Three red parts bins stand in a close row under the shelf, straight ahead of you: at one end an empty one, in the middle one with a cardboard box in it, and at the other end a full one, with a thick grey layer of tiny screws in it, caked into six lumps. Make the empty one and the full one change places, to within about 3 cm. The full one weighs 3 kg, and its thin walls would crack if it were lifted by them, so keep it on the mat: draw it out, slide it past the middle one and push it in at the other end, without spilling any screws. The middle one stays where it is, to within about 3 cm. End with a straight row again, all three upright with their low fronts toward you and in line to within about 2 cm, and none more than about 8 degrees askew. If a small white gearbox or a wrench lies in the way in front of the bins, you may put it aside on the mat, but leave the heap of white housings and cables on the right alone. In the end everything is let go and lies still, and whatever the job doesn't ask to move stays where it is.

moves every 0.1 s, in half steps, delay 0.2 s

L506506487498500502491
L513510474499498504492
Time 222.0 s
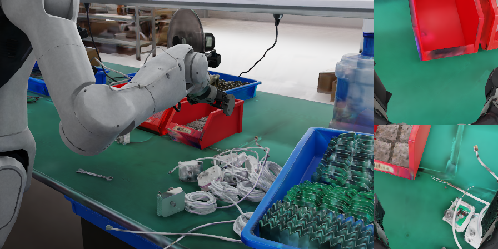C519 R523587541535560572590500457121e459559430 L413580632564558549563496422120e303564569

L524516452497500504494
L532522437495500505500
L541530416491498509500
L549534401491498511500
L558536389489500510500
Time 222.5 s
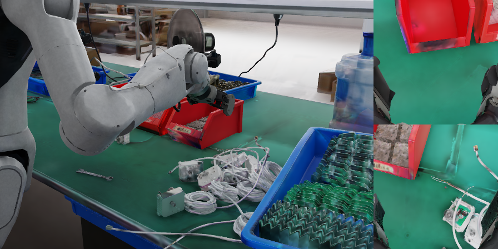C519 R523587541535560572590500457121e459559430 L418586620559564549566498425112e309567567

L558542387489500511500
L556544390490498513500
L558542387489498511500
L555540394489500511500
L549540399489500511500
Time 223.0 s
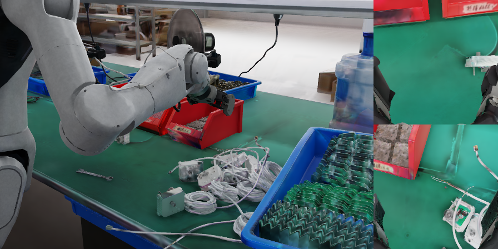C519 R523587541535560572590500457121e459559430 L429594597550573546569499427112e322572561

L542532418493498509500e558510420
L535528429493500509500e548506409
L519526447491498507500
Re500500500 L507514477e514500480
L506508483e509500491
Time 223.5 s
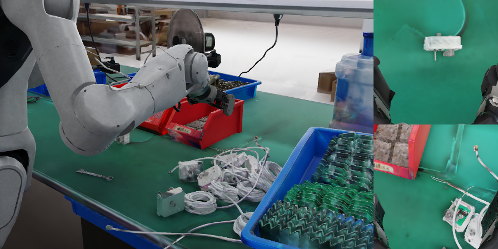C519 R523587541535560572590500457121e459559430 L440603575543580541570499428112e337575547

L504506487
L503504492
hold
hold
hold
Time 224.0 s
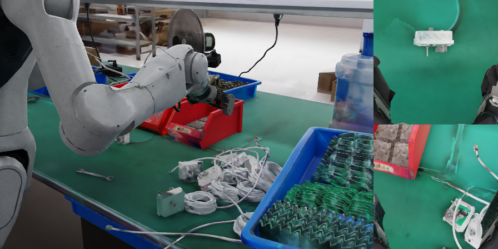C519 R523587541535560572590500457121e459559430 L441604573543581541570499428112e339575545

L503514504500504502500
L507526509500508502500
L511542521500510500500e494500497
L514552528500512500500e494500499
L509558523498510502500
L509554523500510502500
L509542519
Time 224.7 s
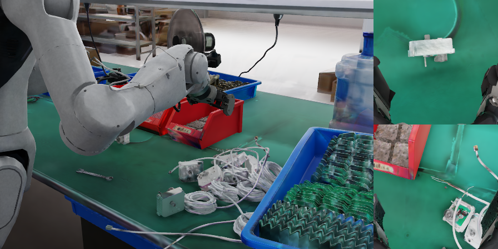C519 R523587541535560572590500457121e459559430 L444612576546581537563499423112e338575545

L506536515
L505530509
L507528509
L507526507
L507524507
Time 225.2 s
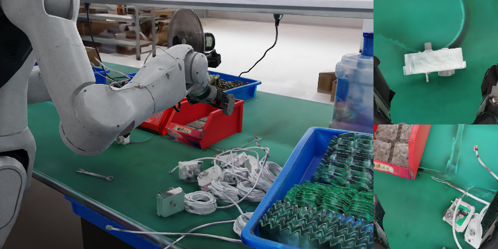C519 R523587541535560572590500457121e459559430 L446622579547581535560499420112e338575547

L503514506
L501504504
hold
hold
hold
